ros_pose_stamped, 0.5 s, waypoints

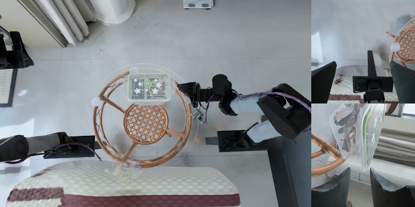R 239 -116 73, 9 94 -32, 5 32 95, 31. L 273 448 329, 50 2 -87, 1 -100 -2, 87. Camera 4 7 873, 21 -1 -98, -4 -100 0
right_pose: {position: {x: 0.2391, y: -0.1163, z: 0.0732}, orientation: {x: 0.046, y: 0.811, z: 0.582, w: 0.023}}
right_gripper: {position: 0.0310}
left_pose: {position: {x: 0.2731, y: 0.4478, z: 0.3286}, orientation: {x: -0.966, y: -0.003, z: -0.257, w: 0.011}}
left_gripper: {position: 0.0870}

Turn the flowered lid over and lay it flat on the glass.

right_pose: {position: {x: 0.2524, y: -0.0926, z: 0.0686}, orientation: {x: 0.053, y: 0.812, z: 0.581, w: 0.033}}
right_gripper: {position: 0.0206}
